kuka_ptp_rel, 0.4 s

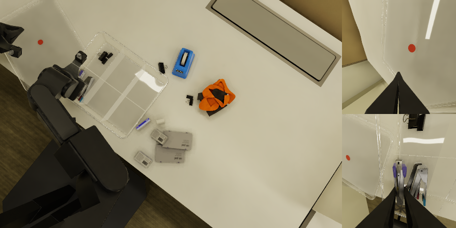R joints -44 -7 73 -75 -67 -67 61, 393 150 53, 9 27 -96, 7 -96 -26, 17. L joints 7 -53 -21 92 -26 -35 -17, 431 412 53, 70 1 -71, -71 0 -70, 0. Camera 432 -232 832, 10 7 -99, 60 -80 0

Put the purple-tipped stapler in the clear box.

R: PTP_REL {A1 -0.01, A2 -0.14, A3 -0.04, A4 0.05, A5 0.03, A6 0.00, A7 -0.01}
R: GRIP(5.7)
